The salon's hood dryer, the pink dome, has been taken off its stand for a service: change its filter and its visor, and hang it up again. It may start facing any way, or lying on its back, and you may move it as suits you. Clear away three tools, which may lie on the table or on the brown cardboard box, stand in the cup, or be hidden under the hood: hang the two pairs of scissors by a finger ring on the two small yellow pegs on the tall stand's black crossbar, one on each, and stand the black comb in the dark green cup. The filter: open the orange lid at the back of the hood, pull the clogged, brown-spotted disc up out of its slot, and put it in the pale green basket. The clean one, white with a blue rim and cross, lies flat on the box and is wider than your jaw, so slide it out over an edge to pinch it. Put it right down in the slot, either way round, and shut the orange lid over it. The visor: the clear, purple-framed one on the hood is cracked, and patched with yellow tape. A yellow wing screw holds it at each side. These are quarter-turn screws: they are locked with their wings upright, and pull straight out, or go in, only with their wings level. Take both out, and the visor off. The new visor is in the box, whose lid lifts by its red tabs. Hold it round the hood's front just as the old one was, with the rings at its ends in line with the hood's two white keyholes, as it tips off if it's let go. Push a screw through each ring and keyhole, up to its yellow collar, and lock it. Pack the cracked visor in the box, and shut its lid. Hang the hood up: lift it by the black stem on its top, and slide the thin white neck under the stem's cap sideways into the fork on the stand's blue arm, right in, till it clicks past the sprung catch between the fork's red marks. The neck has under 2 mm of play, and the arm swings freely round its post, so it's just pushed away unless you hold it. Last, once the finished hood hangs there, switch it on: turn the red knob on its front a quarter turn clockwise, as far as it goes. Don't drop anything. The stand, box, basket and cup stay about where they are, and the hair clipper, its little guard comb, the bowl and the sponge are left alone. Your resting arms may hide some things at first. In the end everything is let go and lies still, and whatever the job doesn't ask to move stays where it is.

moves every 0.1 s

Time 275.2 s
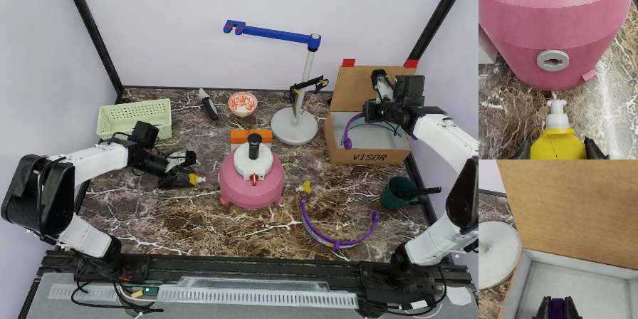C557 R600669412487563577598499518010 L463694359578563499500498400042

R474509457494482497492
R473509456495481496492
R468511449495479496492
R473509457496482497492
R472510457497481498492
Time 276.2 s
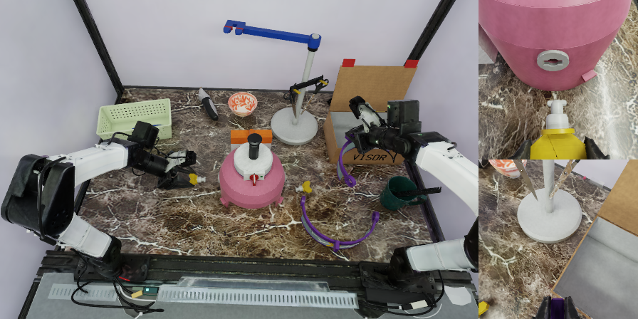C557 R582674387461565565584497553010 L463694359578563499500498400042

R469524461499475503492
R468524463501474504492
R472519469502477504492
R472522468502475505492
R472523470503474506492
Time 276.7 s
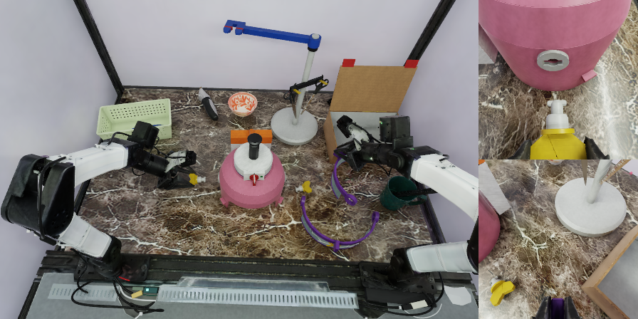C557 R574682379447565555572500569010 L463694359578563499500498400042

R476521474503477505492
R480527477502481504492
R484529482501484504492
R487531483501486503492
R490525485500489503492
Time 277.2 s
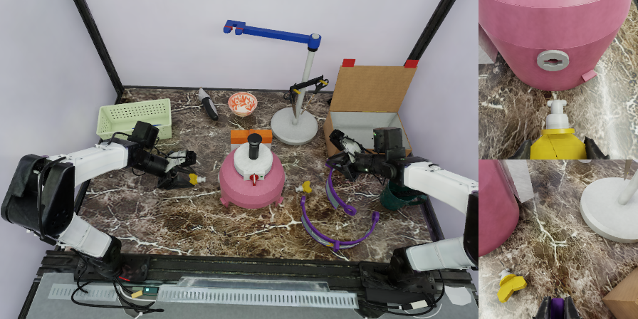C557 R569690374437561547560500580010 L463694359578563499500498400042

R492520487500491502492
R493516489500493502492
R494518489499494502492
R495520487498494502492
R495519486497494502492
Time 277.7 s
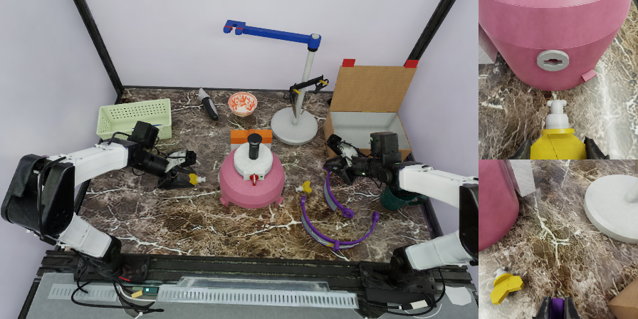C557 R568696375435560547558499582010 L463694359578563499500498400042

R495517486498494502492
R495517487498495502492
R496517486498495501492
R496515486497495501492
R496512486497495501492
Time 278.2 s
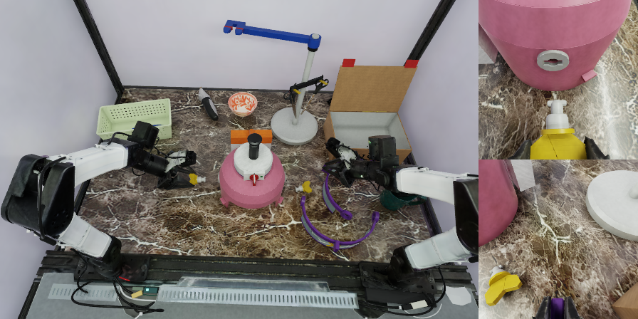C557 R568699375435559547557499582010 L463694359578563499500498400042

R496510486497495501492
R496510486496495501492
R496511485496495501492
R496511485496495501492
R497510486496495501492
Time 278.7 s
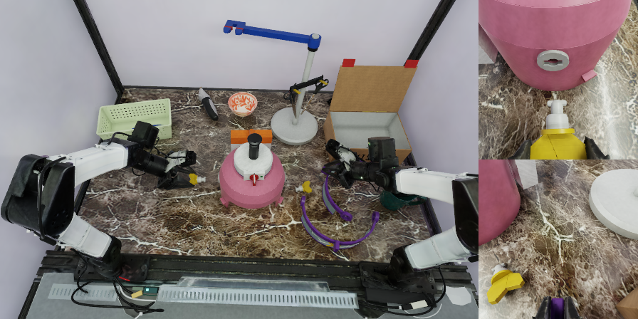C557 R568700373433559545556499583010 L463694359578563499500498400042

R497506490497496501492
R498502494498497501492
R499502496
R500502497
R501503498
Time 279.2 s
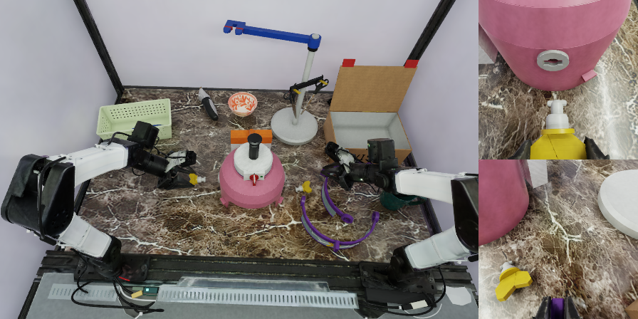C557 R567700372431559543553500585010 L463694359578563499500498400042

R501502498
R501502498
R501502499
R501502499
R501502499
R501502499
R501502499
R501502499
R500502498
R500502498
R500502499
hold
R500500499499501500524
R500498500499501500524
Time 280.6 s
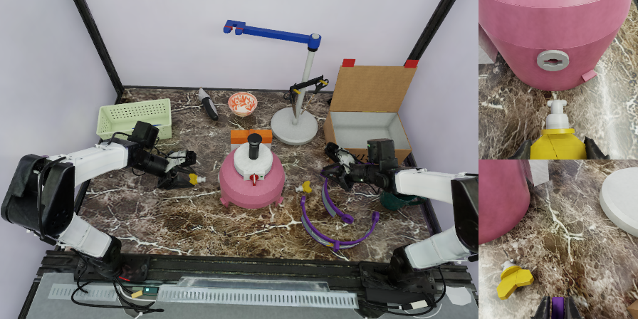C557 R567701371431559542553502585021 L463694359578563499500498400041

R501494500498501496520
R502489502498501492500
R502485502495500485500
R503482503495500480500
R505480505495499476500
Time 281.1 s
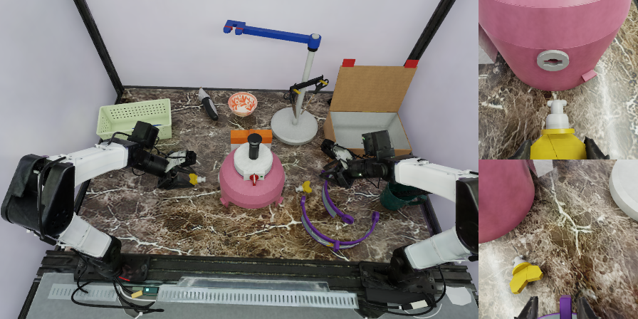C557 R566698370437570533553509584032 L463694359578563499500498400041

R508482504495499474500
R510490502493499472500
R511499500491499471500
R513505499490499470500
R514505499490498471500
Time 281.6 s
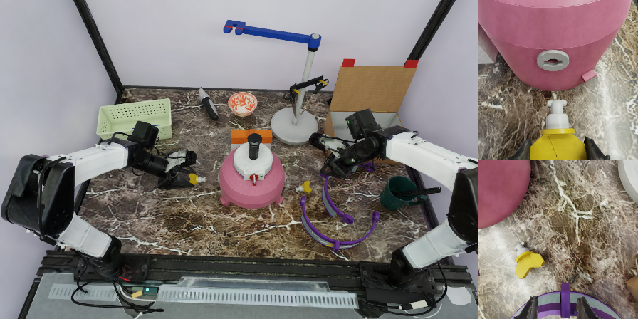C557 R566695370458589518554508584032 L463694359578563499500498400041

R514502501491498471500
R513501502492498471500
R512500502493498472500
R513500501493498474500
R513499502494499477500
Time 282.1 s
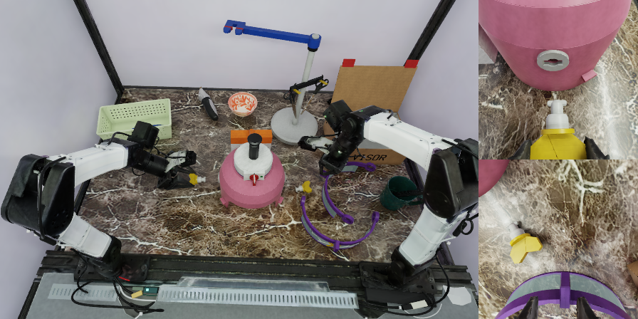C557 R567697369485599502553507585032 L463694359578563499500498400041

R513498502495499479500
R511497503499499485500
R509496503502499490500
R507495504504499494500
R505495507505498496500
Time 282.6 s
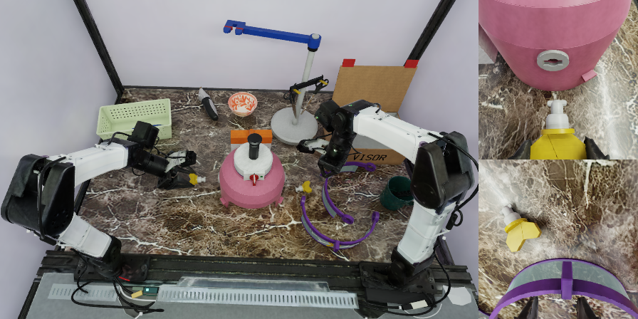C557 R569697368497600493554507584032 L463694359578563499500498400041

R503495509506498497500
R502495510506498497500
R501495509506498498500
R499495508505498499500
R498496506504498500500
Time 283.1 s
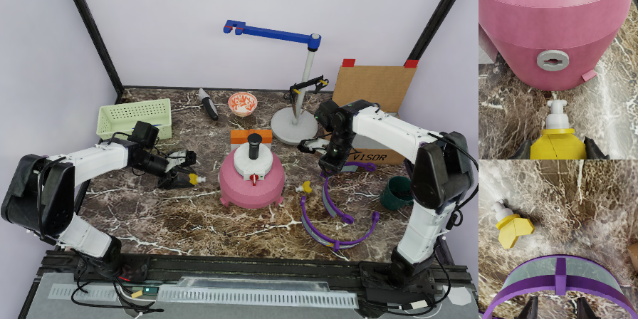C557 R570697368501600495554504584032 L463694359578563499500498400041

R498496506503499501500
R498497505503499501500
R498498503
R499498502
R499499500
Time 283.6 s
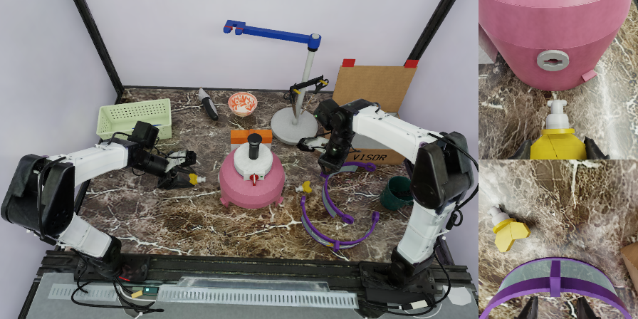C557 R570697370501600498553501585032 L463694359578563499500498400041

hold
hold
R500499498
R500499498
hold
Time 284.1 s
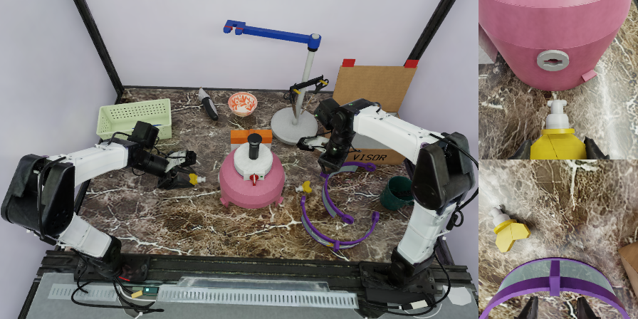C557 R569696370500600499553501585032 L463694359578563499500498400041

R501501498
R501502498
R501501498
R501501498
R501501499
R501502498
R500508498
R500513498
R499516499499501500500
R499512500
R498511502
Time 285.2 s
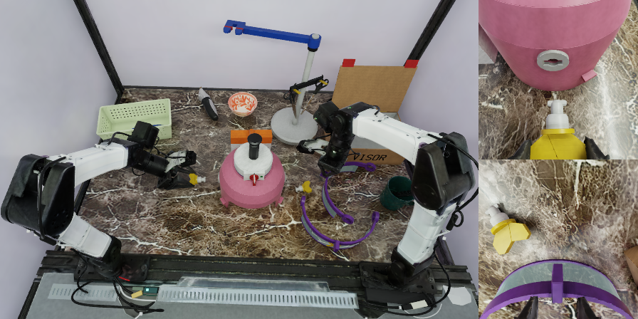C557 R570698370500600499553501585032 L463694359578563499500498400041

R498513502
R498515501
R498516500
R498516500
R498514501
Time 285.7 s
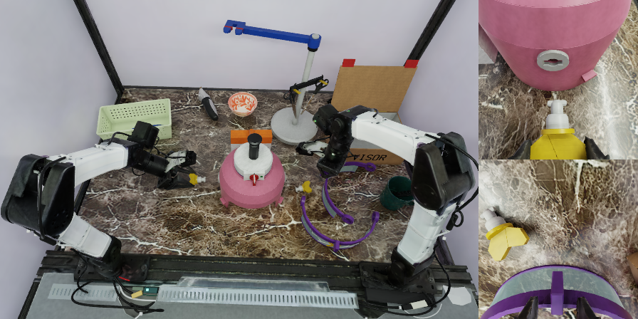C557 R569701370500600500552500585032 L463694359578563499500498400041

R498512501
R499511501
R499511500
R500511499497501499500
R500510498497501499500
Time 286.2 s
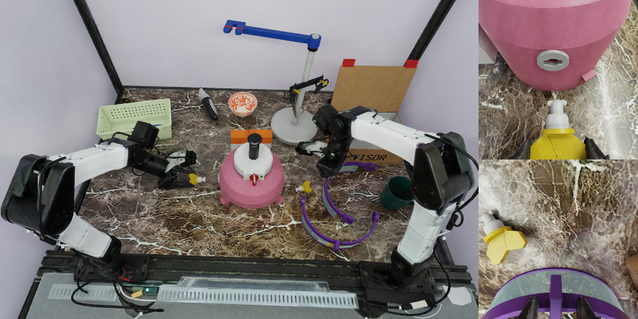C557 R569701370500600501552500585032 L463694359578563499500498400041

R500510498497501499500
R500508498497501500468
R500505499498501500469
R500502499499501500483
R500501499499501500492
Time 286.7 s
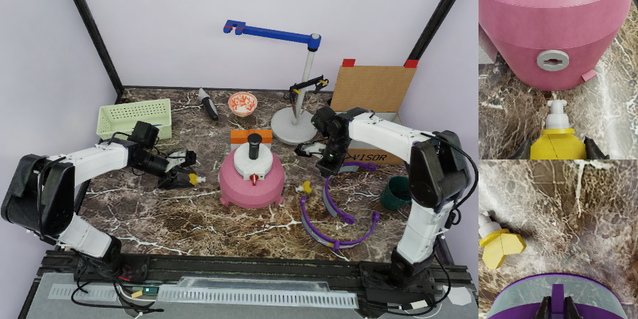C557 R569703370500600499553501585010 L463694359578563499500498400041

R500501499499501500492
R500501499499501500492
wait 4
R500483500500501501492
R499466501501501501492
R498454498503498500492
R498445496507495499492
R497450480508487496492
R497453466508481493492
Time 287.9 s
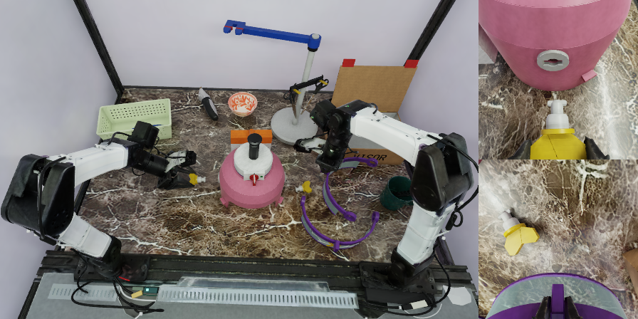C557 R566694368501600501549499587010 L463694359578563499500498400041

R499461471507483494492
R500467469506481494492
R501472467506480493492
R503476472505482494492
R497473468506480495492
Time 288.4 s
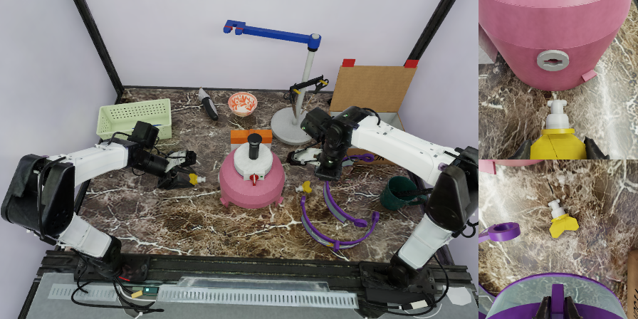C557 R561687357505600505530493595010 L463694359578563499500498400041

R496472467506479496492
R499476471506481496492
R497476467506479497492
R497476466506478497492
R500479473506482497492
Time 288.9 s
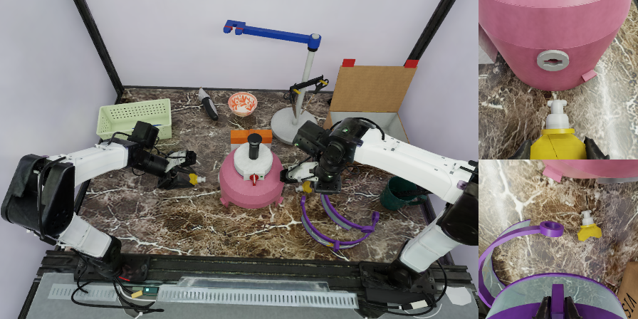C557 R555681345504599510508490599010 L463694359578563499500498400041

R497480469505480499492
R498481468505479499492
R500483475505482499492
R497482470505479501492
R496483469504479502492
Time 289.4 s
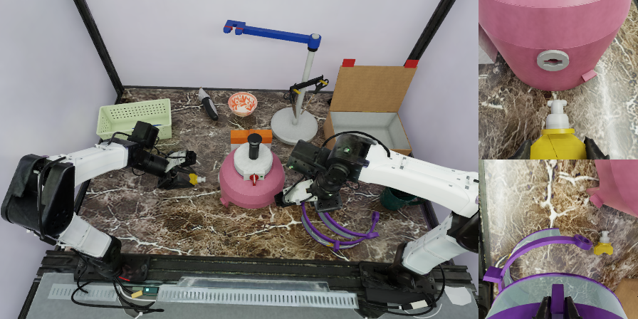C557 R549678331501599513483488598010 L463694359578563499500498400041

R498485475504482502492
R494484471504479504492
R492485469503478505492
R494487475502482505492
R491486472502479506492
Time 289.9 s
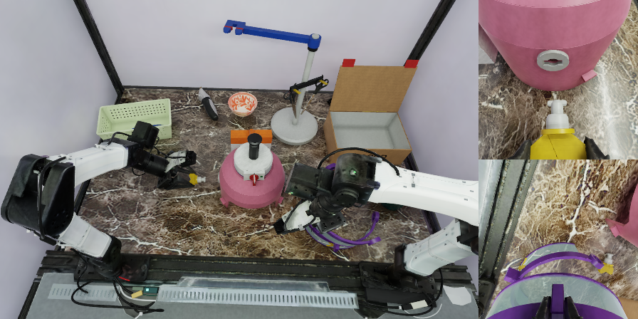C557 R545676319495599513460486591010 L463694359578563499500498400041

R489487471501478506492
R485486467501474507492
R482484464501471507492
R481484469500471507492
R480484473501471507492
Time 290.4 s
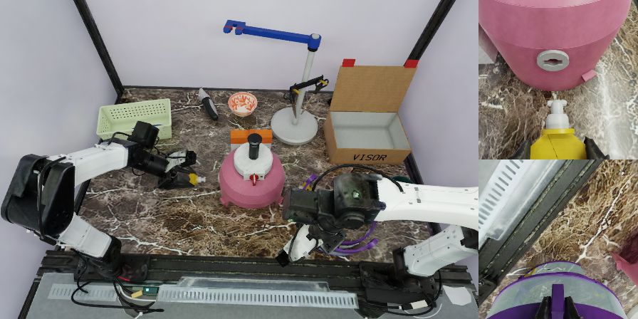C557 R541675306491599509436488576010 L463694359578563499500498400041

R479485477501470506492
R477486479501470506492
R476488482501469505492
R476489484502469505492
R475490486502468505492
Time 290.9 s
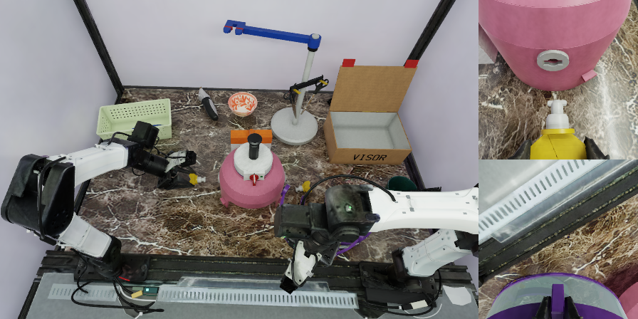C557 R536675299490599504417490554010 L463694359578563499500498400041

R474490488503468505492
R471492493503468505492
R469493497503468505492
R463497505502469504492
R457500512502469502492
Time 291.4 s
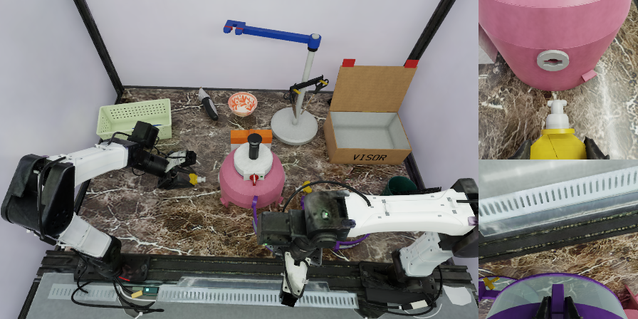C557 R527679296492600502402492520010 L463694359578563499500498400041

R464497513501476503492
R466500520501482502492
R470501523501486500492
R468502526501488498492
R470506529500492497492
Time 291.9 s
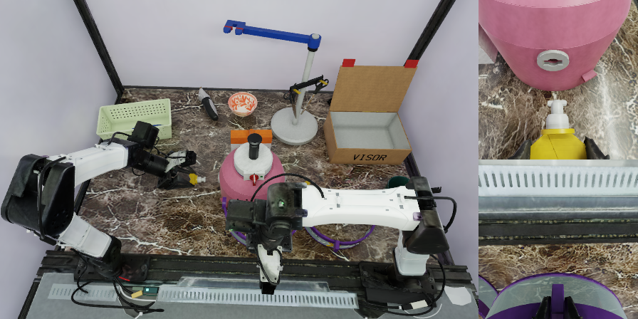C557 R514684302495600500400495504010 L463694359578563499500498400041

R479506529500495496492
R486501526499497496492
R489496522500498497492
R494492515
R499493512
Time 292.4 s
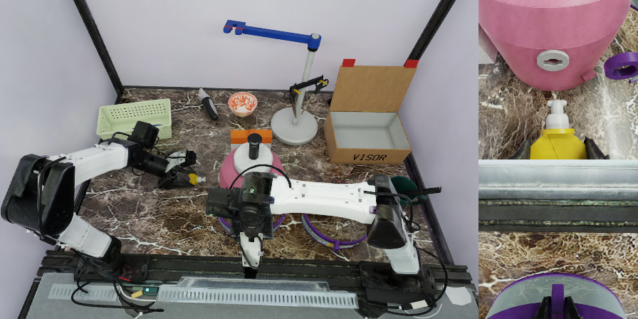C557 R506691312501600499400501504010 L463694359578563499500498400041

R502493512500498499492
R502494513
R501495514
R500495513
R499494512500498501492
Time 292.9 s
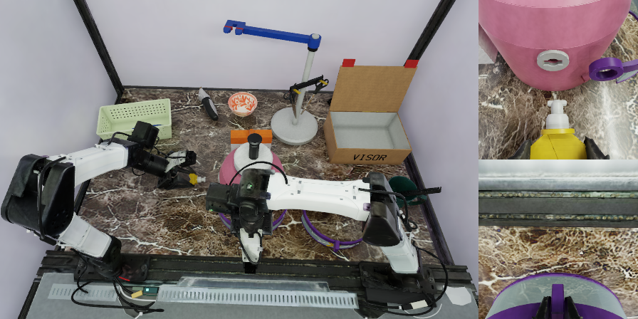C557 R507693315503600499400503504010 L463694359578563499500498400041

R498494511
R498493510
R498490508
R497488506501498503492
R497487505501498503492
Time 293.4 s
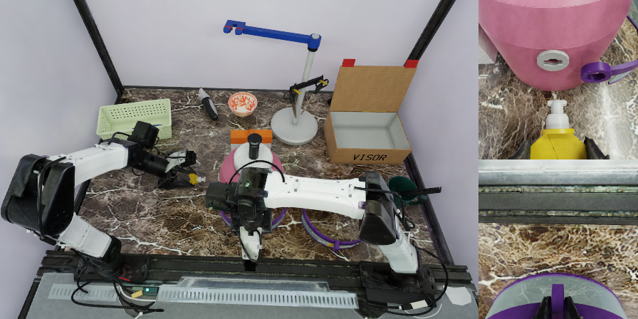C557 R507695316505600498400505505010 L463694359578563499500498400041

R497487505501498503492
R497487505501498503492
R498489505501498503492
R501492503
R503495502
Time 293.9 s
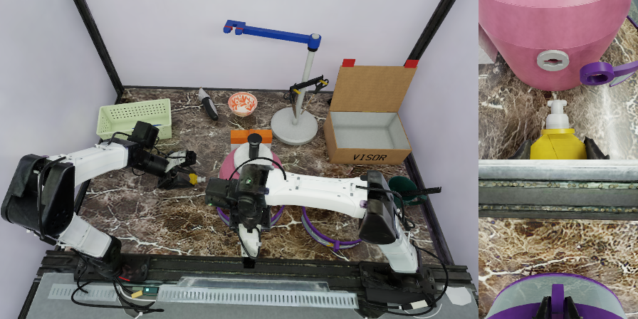C557 R506693318502600499400502503010 L463694359578563499500498400041

R502495500
R502495500
R501495500
R500495500
R500496500
R500496500
R500496500
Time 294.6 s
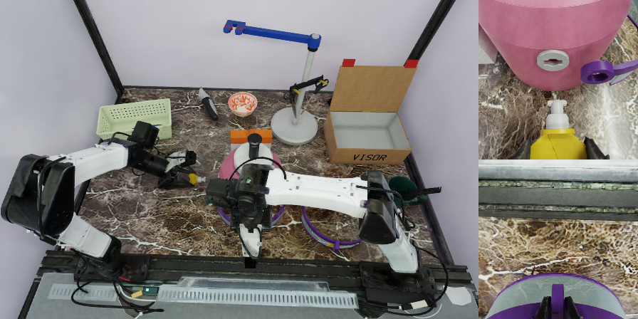C557 R506692318503600499400503502010 L463694359578563499500498400041

R500496500
R500498500
hold
R500502500
R500502500
R500502500
R500502500
R500502500
R500502500
R500502500
R499500505
R498497510
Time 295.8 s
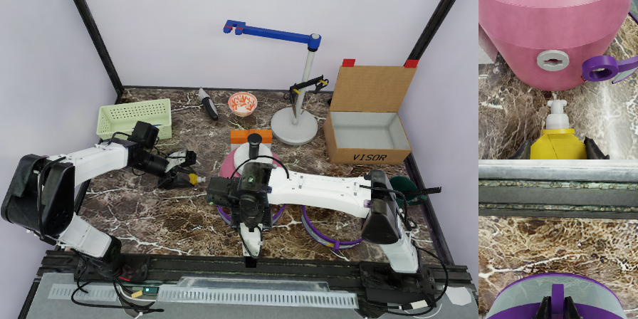C557 R506691318502600499400502503010 L463694359578563499500498400041

R498495515500500499492
R497494519
R499501514499500497492
R501509508499499495492
R501513502499498495492
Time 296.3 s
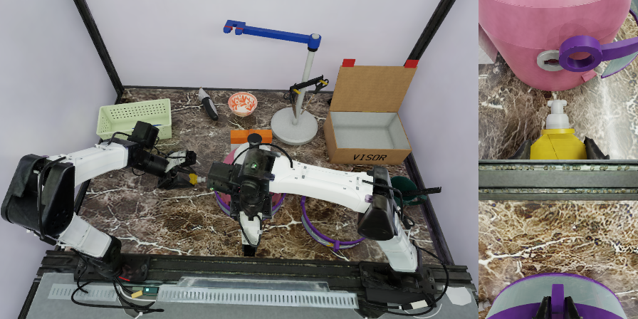C557 R505686323499600500400499504010 L463694359578563499500498400041

R501512500499498496492
R504510501499498497492
R509509502499499497492
R509509502499499497492
R507508502
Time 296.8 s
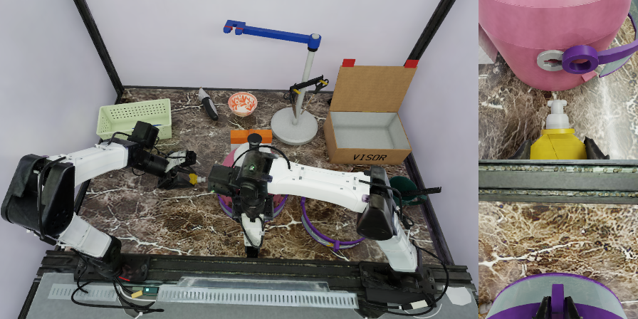C557 R507689323503600499400503503010 L463694359578563499500498400041

R502502503
R501501502
R502501506
R502501510500499500492
R502501513
R502501515
